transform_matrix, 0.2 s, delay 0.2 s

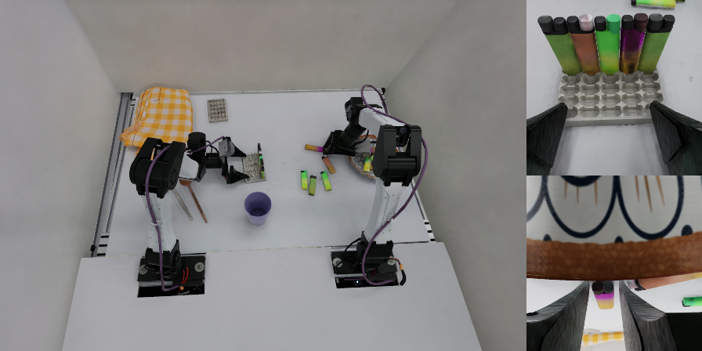R 430 -251 12, 4 17 -98, -97 23 0, 29. L 362 74 27, 10 -98 -17, -99 -10 0, 90. Camera -153 38 917, 47 -3 -88, -4 -100 2
right matrix: -0.226 -0.973 0.040 0.430 -0.958 0.230 0.171 -0.251 -0.176 0.001 -0.984 0.012; gripper: 0.029
left matrix: 0.014 -0.995 0.101 0.362 -0.167 -0.102 -0.981 0.074 0.986 -0.003 -0.167 0.027; gripper: 0.090

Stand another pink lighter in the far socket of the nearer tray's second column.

right matrix: -0.227 -0.973 0.043 0.431 -0.958 0.231 0.172 -0.252 -0.177 -0.002 -0.984 0.012; gripper: 0.030
left matrix: 0.033 -0.994 0.108 0.360 -0.186 -0.113 -0.976 0.075 0.982 0.012 -0.188 0.018
